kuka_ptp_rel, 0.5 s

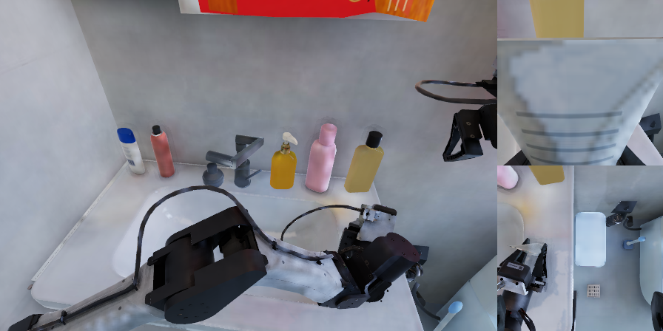R joints -13 78 97 -84 -5 -11, 278 -360 307, 44 -1 -90, -2 -100 0, 98. L joints -72 154 113 19 -51 -19, 328 -262 56, 92 -30 -24, -31 -95 1, 38. Camera -79 -21 554, 77 7 -63, 8 -100 0

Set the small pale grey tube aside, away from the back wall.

L: PTP_REL {A1 -0.02, A2 0.15, A3 0.41, A4 -0.59, A5 -0.06, A6 0.04}
L: GRIP(68.6)
